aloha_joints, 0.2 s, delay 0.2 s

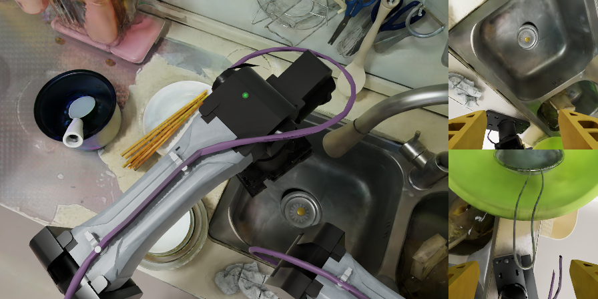R joints -125 41 60 -84 -11 -23, -50 -356 214, -8 -45 -89, -98 17 0, 70. L joints -44 108 117 -88 8 -82, 259 -52 235, 5 -24 -97, 60 -77 22, 56. Camera 69 22 809, 35 1 -94, 6 -100 1
[-0.766, 1.893, 2.049, -1.528, 0.137, -1.436, 0.61, -2.180, 0.717, 1.047, -1.469, -0.191, -0.397, 0.75]

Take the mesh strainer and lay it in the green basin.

done
